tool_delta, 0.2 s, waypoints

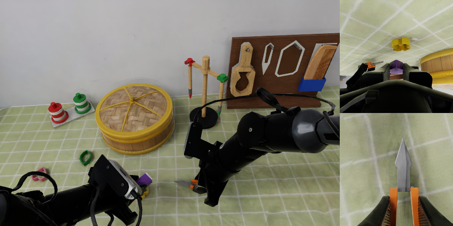R 34 508 283, -43 90 10, 24 1 97, 21. L -104 481 271, 59 59 55, -67 -3 74, 22. Camera 539, -5 70 71, 100 7 0

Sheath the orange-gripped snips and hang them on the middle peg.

R504501498511501476489 L499472507508500505489
